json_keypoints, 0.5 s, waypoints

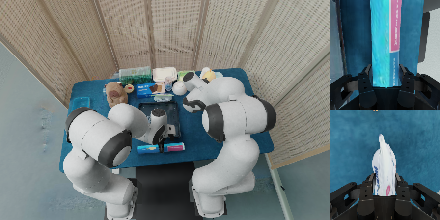R 476 -307 112, -9 -48 -88, -15 -86 48, 33. L 240 12 34, -27 0 -96, -96 -4 27, 46. Camera -85 -18 1150, 47 0 -88, -4 -100 -2
{"right": {"points": [486.8, -250.1, 216.8, 480.3, -284.3, 98.9, 472.1, -330.0, 124.5]}, "left": {"points": [271.8, 11.8, 149.5, 207.7, 10.5, 42.8, 271.4, 12.9, 25.0]}}

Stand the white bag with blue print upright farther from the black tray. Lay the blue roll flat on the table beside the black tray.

{"right": {"points": [486.7, -250.2, 216.9, 477.7, -298.4, 106.9, 474.5, -315.9, 116.7]}, "left": {"points": [278.4, 16.4, 150.5, 236.5, 14.7, 37.3, 261.8, 15.8, 30.9]}}
